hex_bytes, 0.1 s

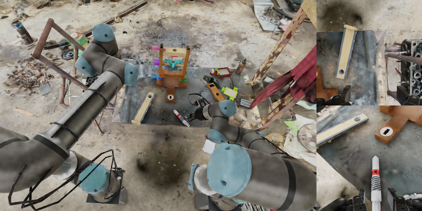R 203 929 520, -40 86 32, 80 16 58, 42. L -188 709 636, 1 98 20, -99 -1 10, 81. Camera 1015, 2 84 54, 100 -2 0

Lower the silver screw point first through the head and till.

80080080080080080086180080080080080080012E
